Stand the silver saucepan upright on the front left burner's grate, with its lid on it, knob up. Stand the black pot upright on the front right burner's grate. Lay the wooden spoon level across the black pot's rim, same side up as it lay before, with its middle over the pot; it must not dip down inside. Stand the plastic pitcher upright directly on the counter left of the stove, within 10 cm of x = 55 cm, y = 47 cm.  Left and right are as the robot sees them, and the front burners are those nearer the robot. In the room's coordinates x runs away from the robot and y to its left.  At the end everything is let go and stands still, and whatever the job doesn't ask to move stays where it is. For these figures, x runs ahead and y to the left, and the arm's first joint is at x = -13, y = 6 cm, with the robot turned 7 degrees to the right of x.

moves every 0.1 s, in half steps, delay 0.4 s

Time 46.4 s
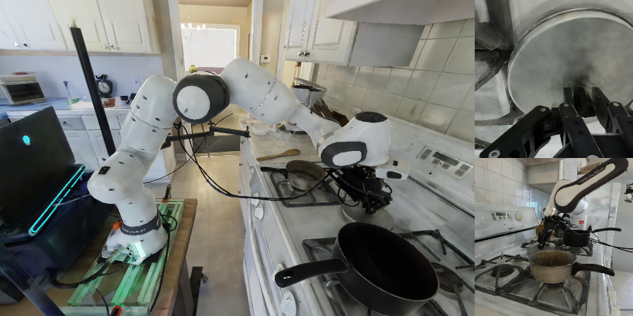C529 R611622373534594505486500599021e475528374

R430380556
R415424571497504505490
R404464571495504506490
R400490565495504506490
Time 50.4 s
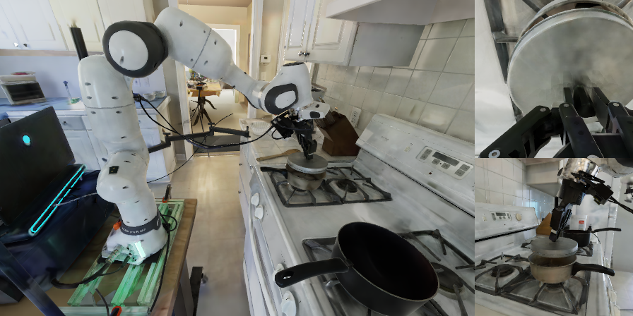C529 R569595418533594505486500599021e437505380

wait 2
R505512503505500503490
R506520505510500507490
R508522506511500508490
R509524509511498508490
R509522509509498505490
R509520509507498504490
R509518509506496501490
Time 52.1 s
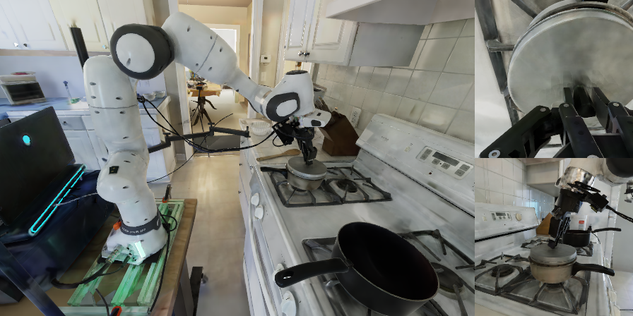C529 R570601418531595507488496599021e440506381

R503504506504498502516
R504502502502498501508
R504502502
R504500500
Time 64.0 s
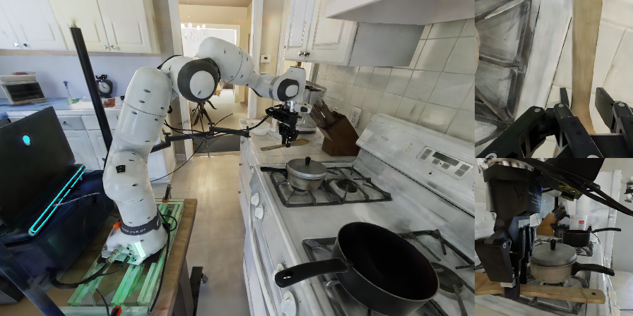C529 R559604467500600501462500592030e461520399

R502474402496516503490
R501484399496518503490
R499490398499518502490
R498492397499520502490
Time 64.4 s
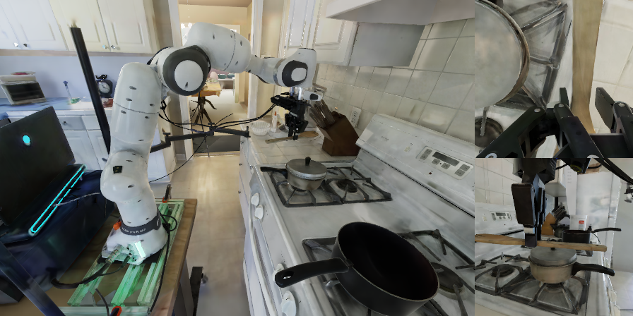C529 R562589452501600501465499594030e456515393

R498492397499520502490
R498494397500520500490
R499494398500520500490
R501496399500520500490
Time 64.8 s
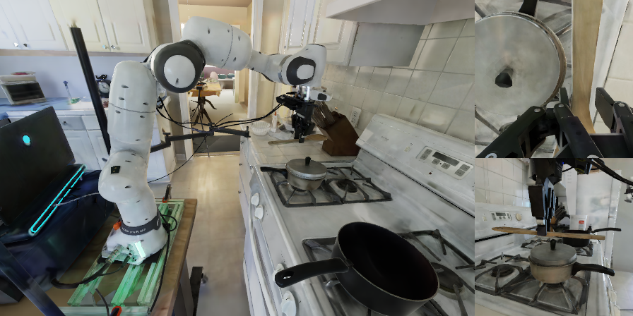C529 R564587438500600500474500596030e455513389

R504496403498518499490
R506496403499518497490
R506498403499520497490
R506498403501520498490
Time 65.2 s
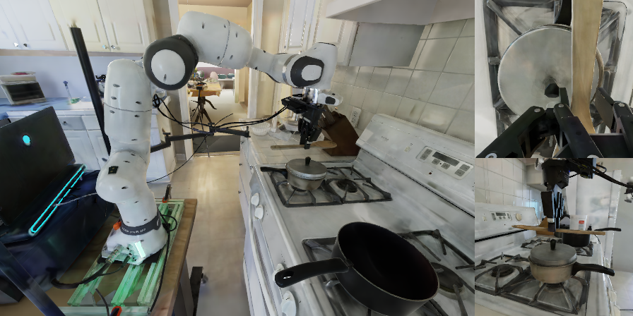C529 R566587423499600500484500599030e453511385

R508498403501520498490
R508498403501520498490
R510498404499520497490
R510498404500518496490
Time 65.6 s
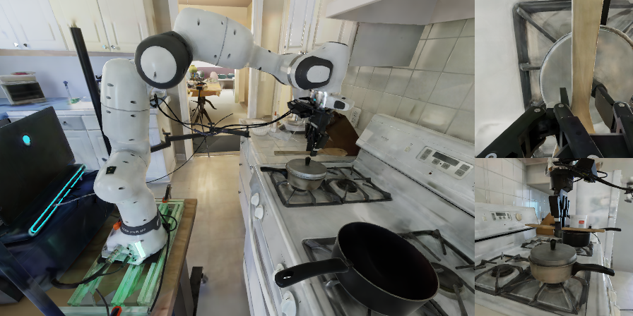C529 R567587408498600499493501600030e452510382

R509498405500520496490
R509498405502520496490
R509498405501520498490
R512498405501518498490
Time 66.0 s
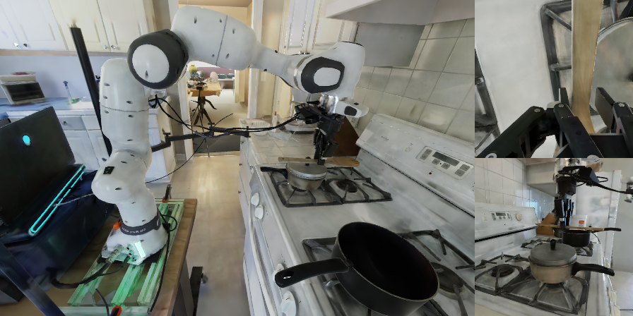C529 R569588393498600499503501600030e451510379

R514500405499518497490
R518502406499518497490
R522502406499518497490
R525504405501518498490
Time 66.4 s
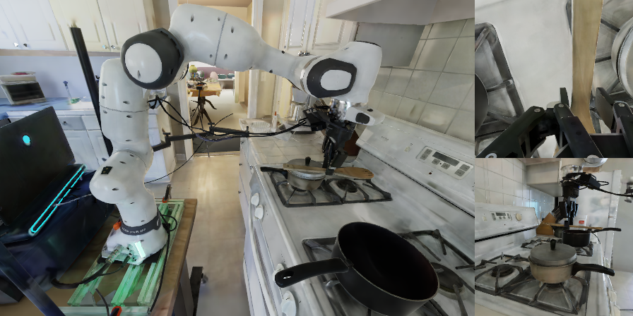C529 R570588379498600500514501599030e452510376

R531504403501518498490
R533502402498518499490
R533502402498518499490
R532502404498518499490
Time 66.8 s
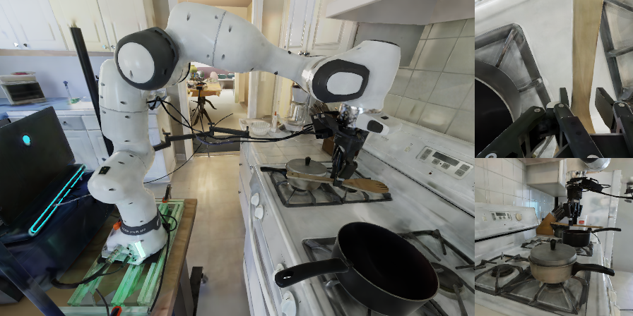C529 R571588364498600500523501597030e452510373

R531502403500518500490
R529500402499518502490
R527500401499520502490
R527500401499520502490
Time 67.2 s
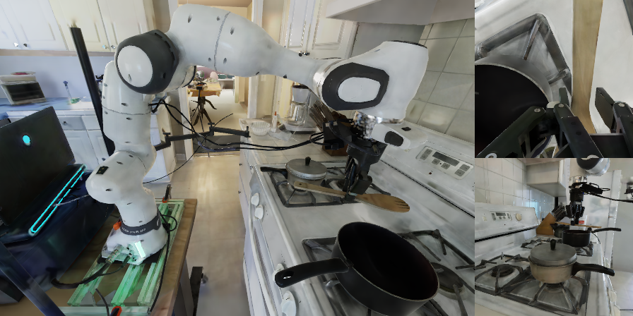C529 R573589350499600500533500594030e455512370

R526500403498518504490
R526512412498518504490
R525522427498514504490
R522530441498512504490
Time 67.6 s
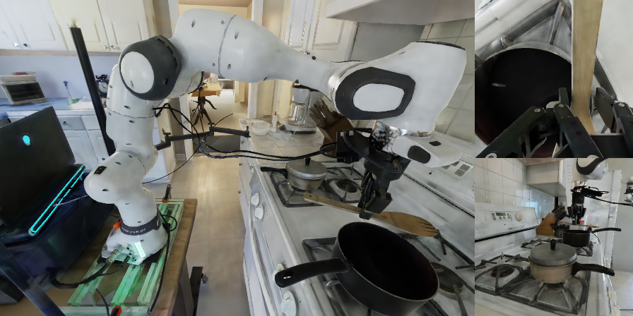C529 R575590335500600500542500591030e460515366

R520528454498510504490
R516516470499508502490
R515514481
R513514489
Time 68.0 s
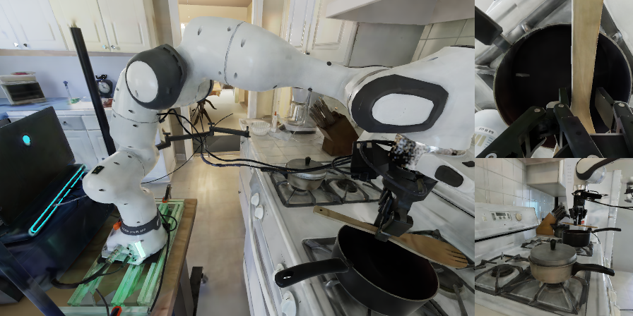C529 R577592322499600500549500587030e464519362

R511516492
R513518493
R513514493
R511514492
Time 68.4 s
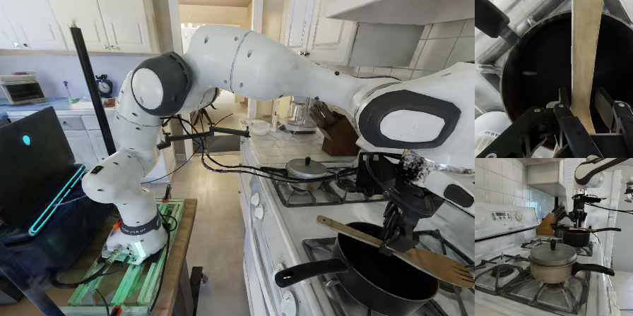C529 R578597318498600501552500586030e467522361

R510514494
R508518493
R507516495
R507510495
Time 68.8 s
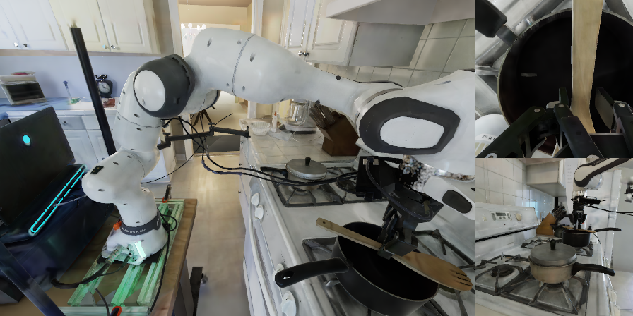C529 R578599318497600501552500586030e468523360

R505506496
R505504496498502499531
R505504496498502499531
R505504496498502499531
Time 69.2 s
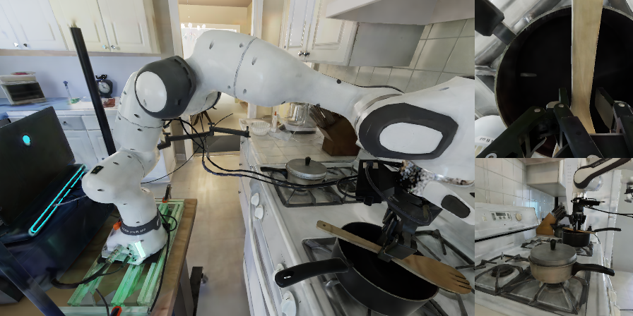C529 R579601318498600501552500586030e468523360

R505504496498502499523
R504502497498502499514
R503500499498502499505
hold
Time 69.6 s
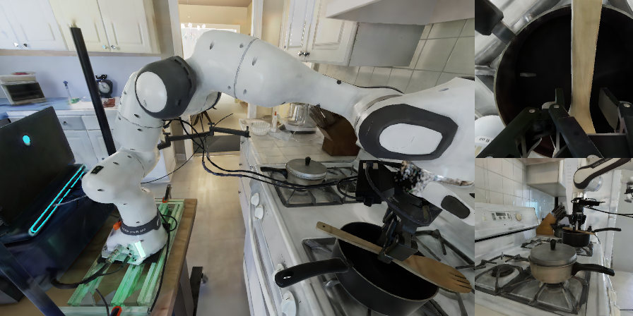C529 R579601318498600501552500586041e468523360

hold
hold
hold
hold
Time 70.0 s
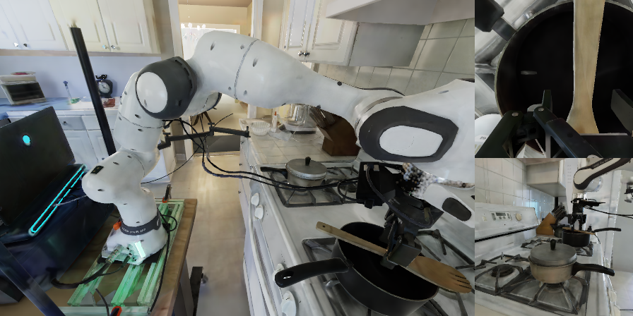C529 R579602317498600500552500585060e469523360

hold
hold
hold
hold
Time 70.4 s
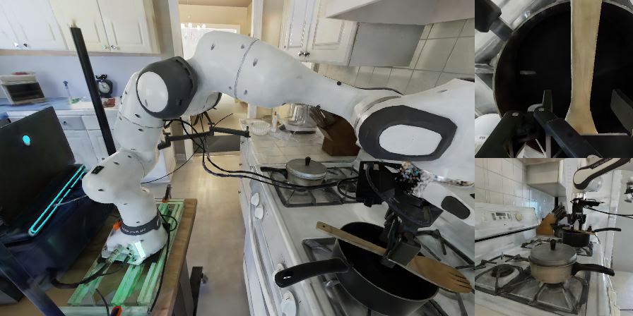C529 R580601317498600500553501585060e468523361

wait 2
R500464500494496490507
R500426500490494481507
R497386492485490469516
R490358485479486462509
R485368469477484463515
R482388461477482466506
R488418446477482467506
R494438434476482469500
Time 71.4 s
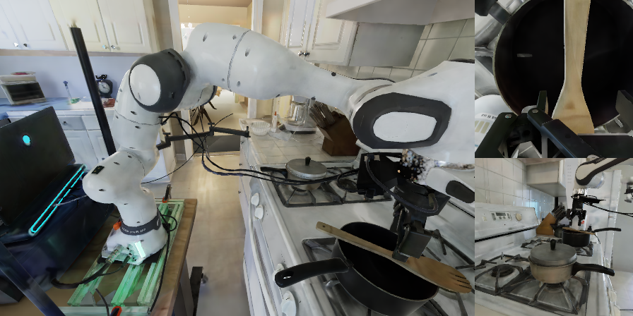C529 R584592317510599496552498585073e464519362

R500458423476484472500
R502470422479484475500
R503478429482486482500
R505482444486486484500
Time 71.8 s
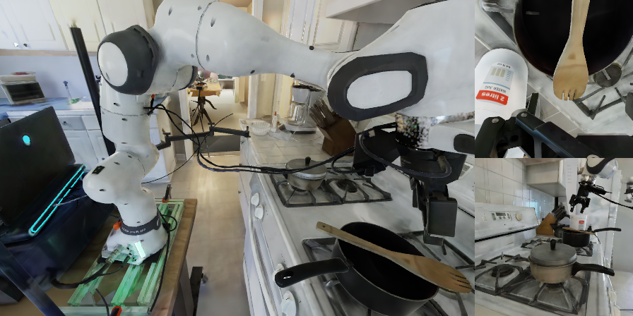C529 R585574310532594488547495588083e453511363

R505486464490488488500
R506490471491488491500
R506492476493490492500
R505492478494490495500
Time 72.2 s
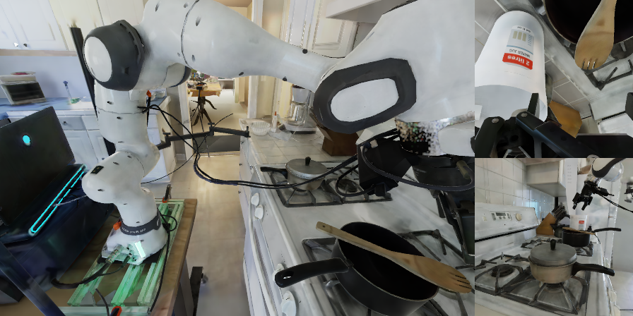C529 R586569298544587480544498590083e449510363

R505494478494490495500
R507494479494490495500
R506496485495490497500
R506498485495492497500
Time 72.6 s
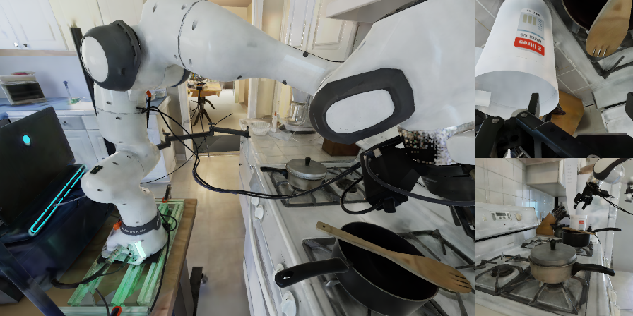C529 R587568294550584479542498591083e449510362

R508498484495492497500
R509500482495492497500
R509500487495492497500
R509502491496492500500
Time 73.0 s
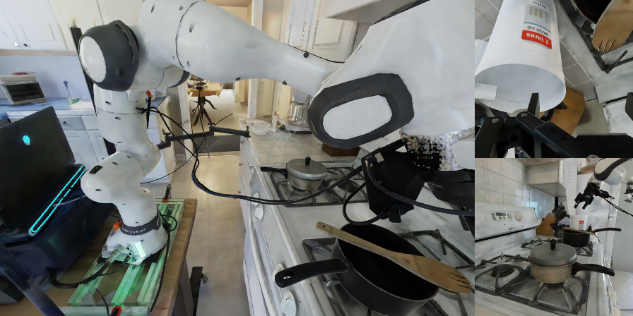C529 R587567291552582478541498591083e449510361

R509502496496492500500
R508502497496492500500
R508502497496492500500
R508502497496492500500
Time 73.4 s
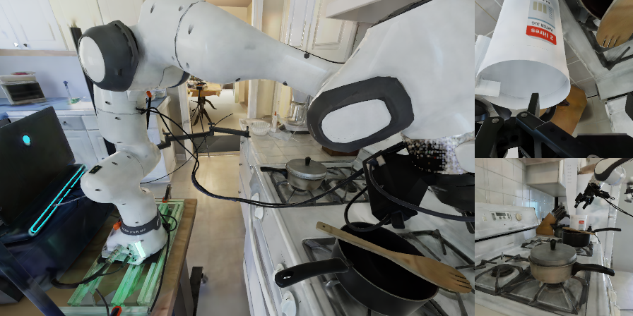C529 R587566289554581478541498591083e449510361

R505502498497494501500
R505500498
R504498500
R504496500
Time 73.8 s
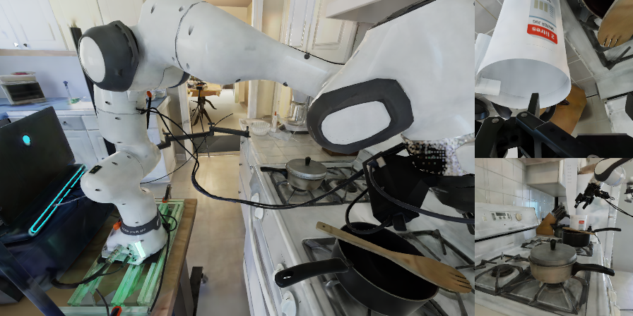C529 R588566289554581477540499592083e449510361

R504496500
R504496497
R504498497
hold
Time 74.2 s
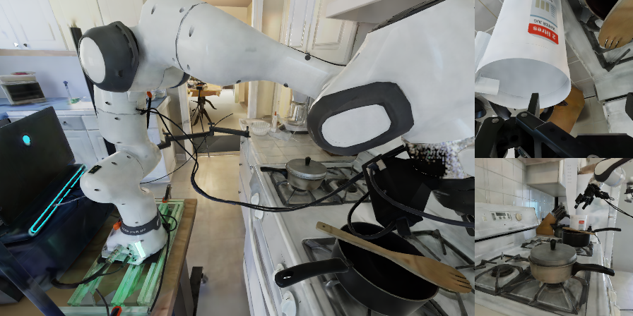C529 R588567289554581478538500593083e449510360

hold
hold
hold
hold
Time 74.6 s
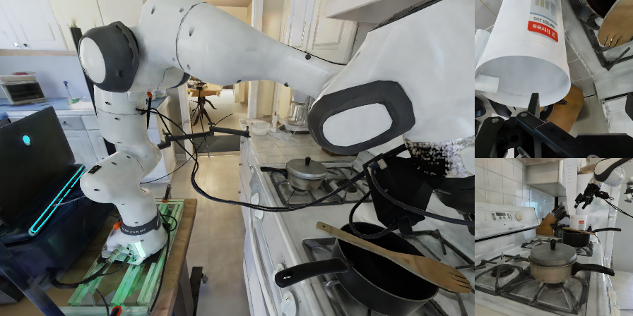C529 R588566289555581478538500593083e449510360

hold
R516520490
R534542479500500504500
R541550474
R552564471
R556568471
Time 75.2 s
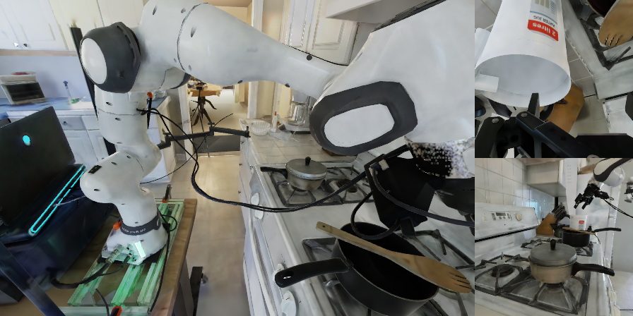C529 R589567288555581478538500593083e450511360

R551558475
R545546479
R539534482
R532522487
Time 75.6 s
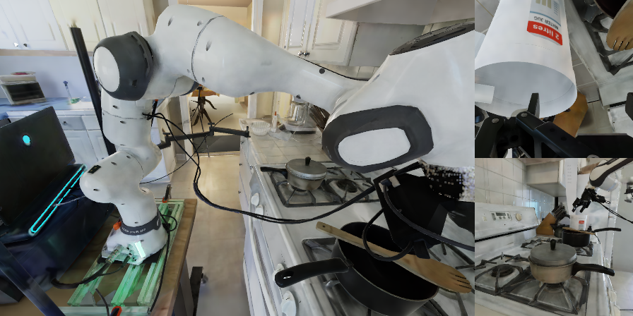C529 R593574286553582478538500592083e456514358

R525514491
R519504494498498499460
R514498496498498499460
R508496497498498499460
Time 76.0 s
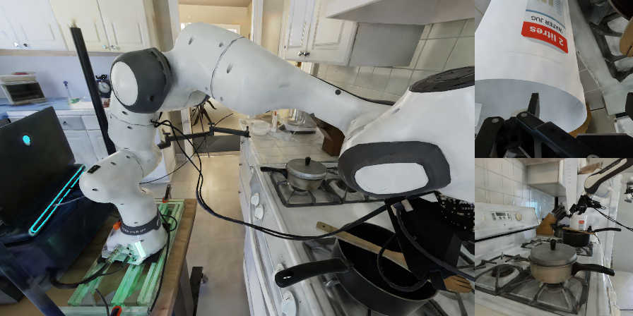C529 R599583283552583478538500592083e463519355

R504496500498498499460
R502496501498498499460
R502498501500500500460
R502498501500500500460
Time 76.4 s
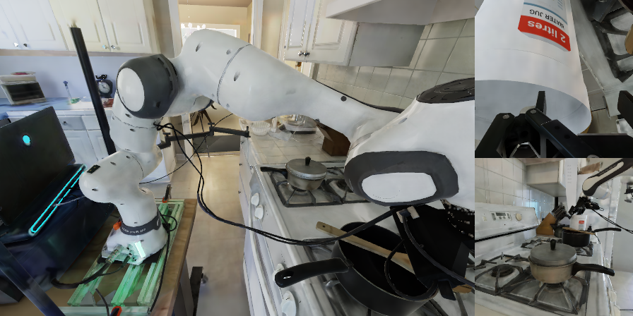C529 R601585282552582478538500593067e465522355

R500500500500500500466
R500500500500500500476
R500502500500500500485
R500502500500500500493
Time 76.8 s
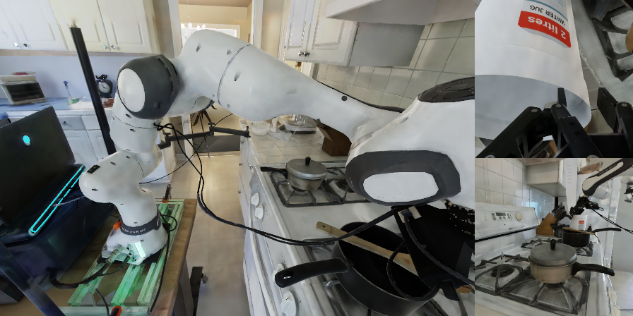C529 R601584282553582478537501593029e465522354

R499502502500500500493
R499502502500500500493
hold
hold
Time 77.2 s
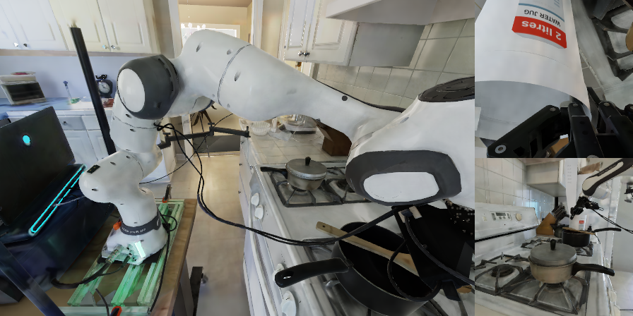C529 R601584282553582478537501593007e465522354

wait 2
R499464502
R499428502
R499386502
R496356500
R490366497
R488390493
R487428491498506504493
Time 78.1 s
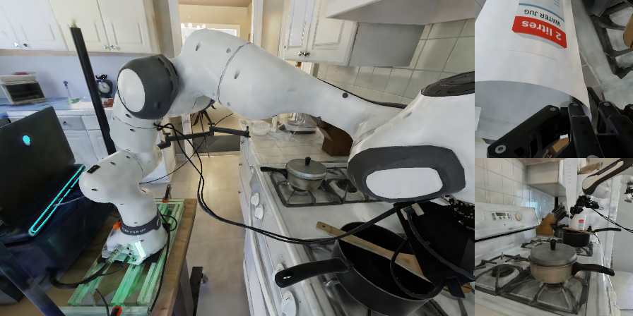C529 R602581282553582478537501593007e465522354

R489456487498506504493
R489476487498508504493
R489484487498508504493
R490488488498508504493
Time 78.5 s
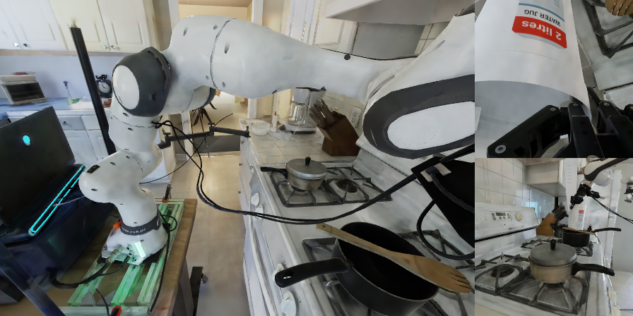C529 R603563283555581480535499594007e463520354

R490488488498508504493
R490486488496508503493
R490486488496508503493
R492488489496506503493
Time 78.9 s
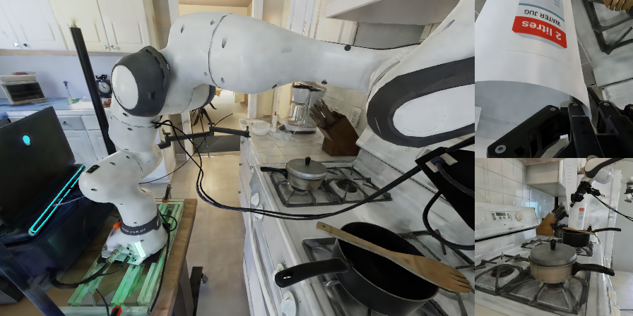C529 R603561283555582481535499594007e463520354

R492492494
R496496498
hold
hold
hold
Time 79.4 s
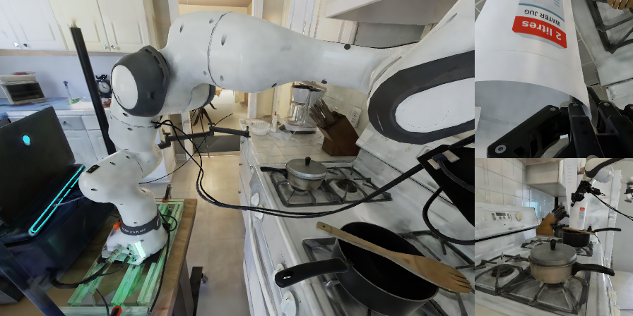C529 R602560282554582479537500593007e463520354

hold
hold
hold
hold
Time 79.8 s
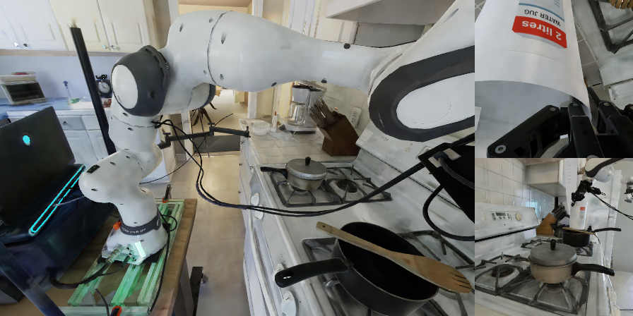C529 R602559282553582478538501593007e463520354

R481468506499498497493
R464436513498496495493
R445410536499490493493
R425396560497484492493
R421422585498476495493
R426452601501470498493
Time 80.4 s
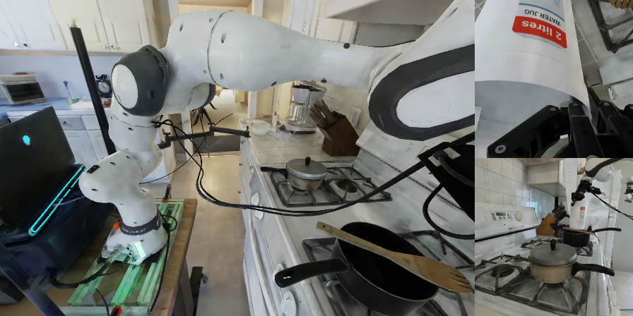C529 R601558282553581478538501593007e462520355

R434478608502466501493
R445498613502466501493
R453506615503466499493
R456510617504466497493
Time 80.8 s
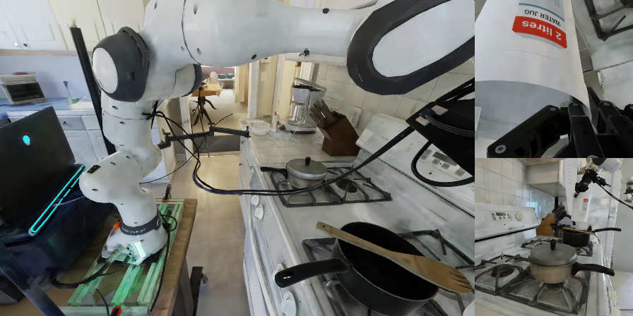C529 R595543287558579479533501594007e454513358

R456508617504466497493
R457504615502466496493
R457502615503466495493
R457500615503466495493
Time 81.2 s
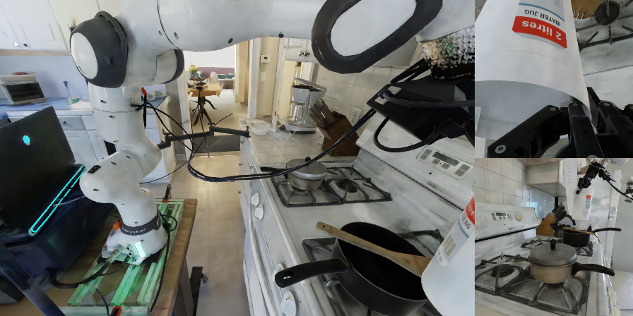C529 R588541301559580486521501598007e444507362

R457500613503466495493
R457500613503468495493
R457502613503468495493
R457502613503468495493
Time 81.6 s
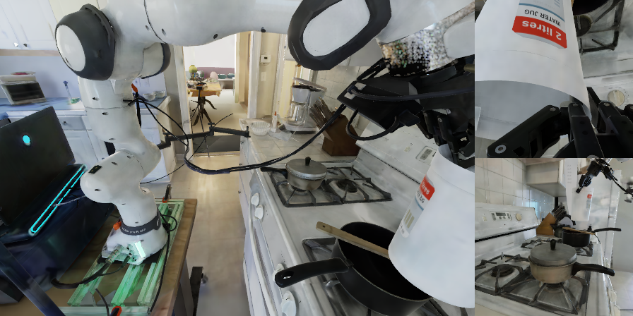C529 R583541315559580495507501600007e436504366

R457502613503468495493
R457500613502466496493
R457500613502466496493
R459498612503468495493
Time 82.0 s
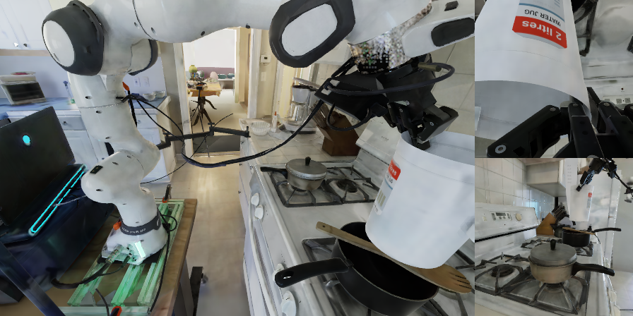C529 R579541330560580503494501600007e428502369

R460498610503468495493
R460500610503466495493
R458500609503466495493
R459500607503466495493
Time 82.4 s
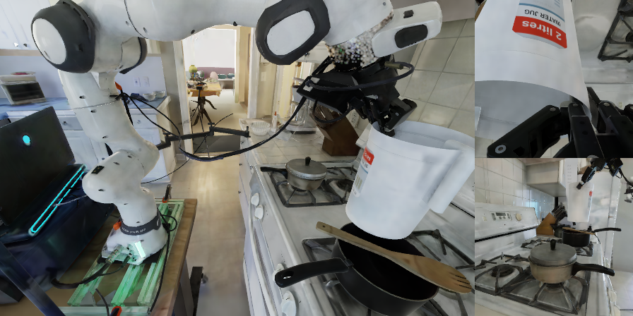C529 R574541344558581511480500598007e422501371

R461498608503466495493
R461498608503466495493
R461498608503464495494
R461498608503464495493
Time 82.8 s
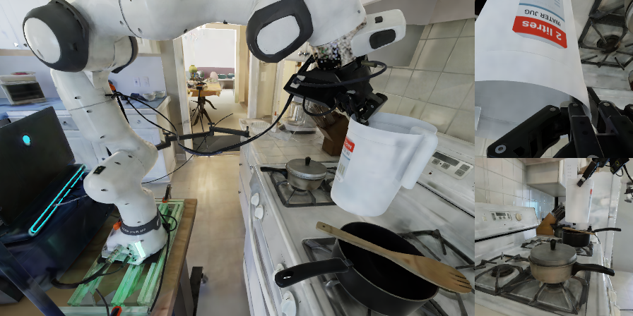C529 R570541359556581520467500594007e417501372

R462498607503464495493
R462498607504466493493
R464498608504466493493
R464498608504466493493
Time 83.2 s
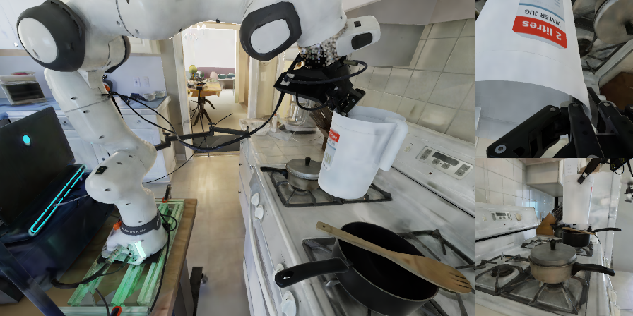C529 R565542374552581528453500588007e413501373

R462496607503464495493
R462496607503464495493
R463496605505466496494
R465496606505466494493
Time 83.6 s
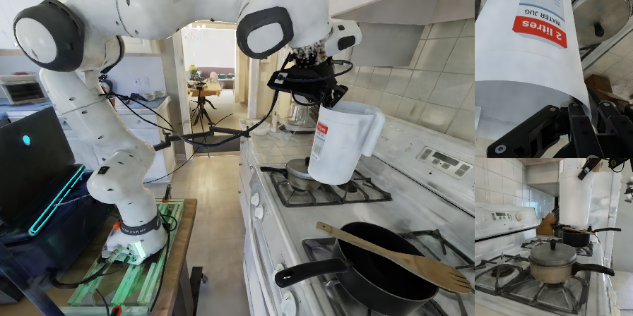C529 R560542388547581536440500580007e410501373

R465496606505466494493
R466496604505466494494
R465494606505464494494
R467494607505464494494
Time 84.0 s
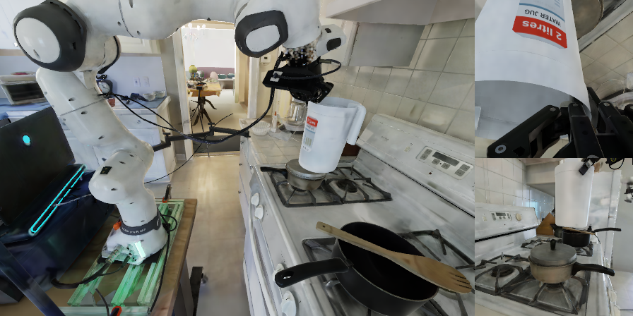C529 R556542402541581542429499570007e409501373

R469492606505466496493
R472494605505466496493
R475494607505464496493
R480494607507464495493
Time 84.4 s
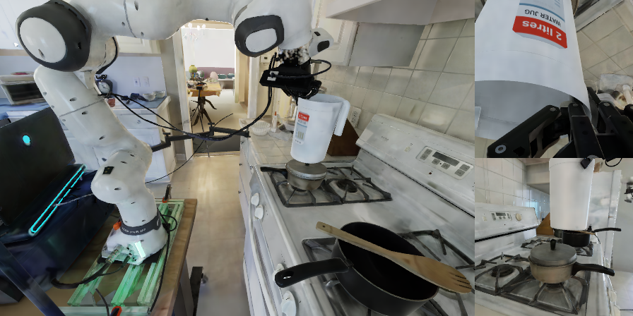C529 R551543417534581548419499559007e409501373

R485502610506464497493
R490508610506464497494
R491512608506462497494
R495520608508466497494
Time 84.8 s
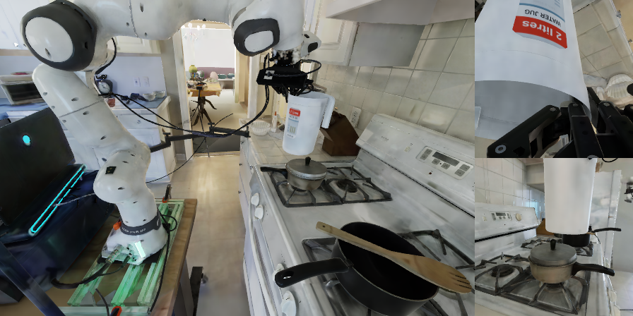C529 R545543431527581552411500546007e410501373

R499526606508468497494
R500530604508472497493
R503538601508474497493
R509544599509474496493
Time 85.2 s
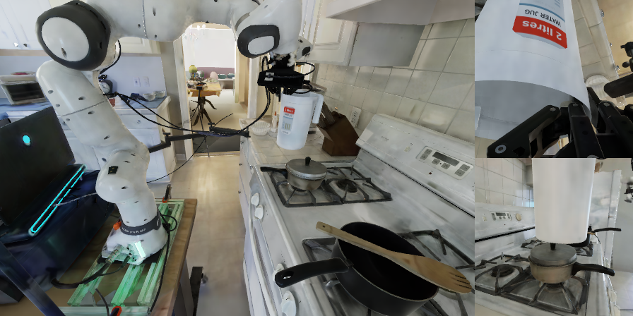C529 R541546445518581556405500531007e414501375

R514546598510476494493
R518552595510478494494
R520554594510480494494
R520554592510480494493
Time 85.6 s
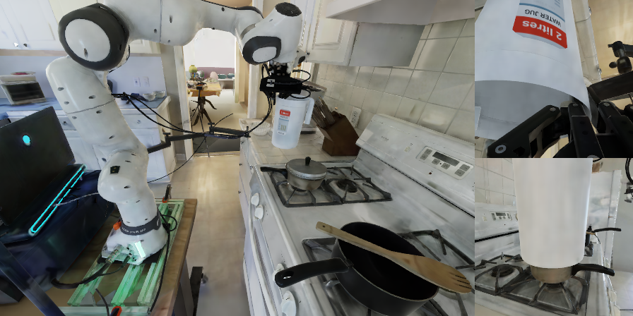C529 R538552457509581557402498519007e420501377

R521556590510480494494
R522556591510480494493
R521554588510482494493
R522536570509486496494
